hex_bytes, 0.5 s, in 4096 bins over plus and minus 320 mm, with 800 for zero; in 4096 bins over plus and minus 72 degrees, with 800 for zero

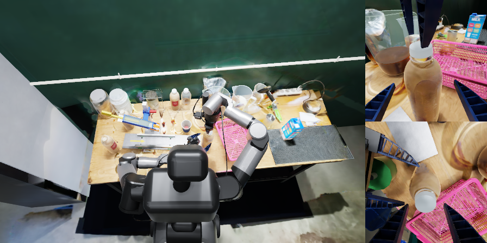R 159 1098 590, 1 100 0, 41 0 91, 55. L 126 1176 555, 73 20 66, 67 -1 -74, 95. Camera 1344, -1 86 51, 100 2 0

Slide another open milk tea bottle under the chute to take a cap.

7FC7FC7917B68287F97308197FF7E77FC7F4800057
